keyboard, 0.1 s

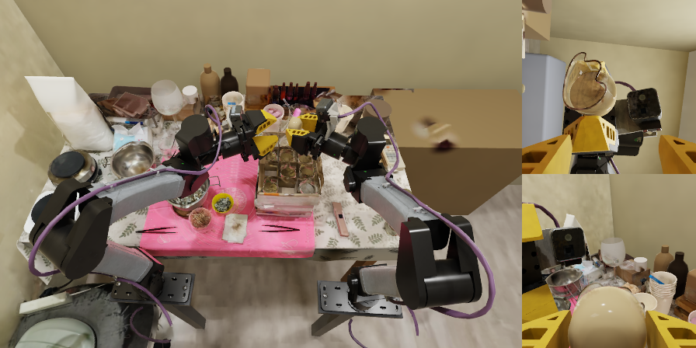R 81 552 502, -85 -1 53, 53 9 84, 42. L 25 535 477, 93 -6 37, -11 -99 9, 53. Camera 840, 0 84 55, 100 0 0

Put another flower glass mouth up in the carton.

R> x42 L> r1 x1
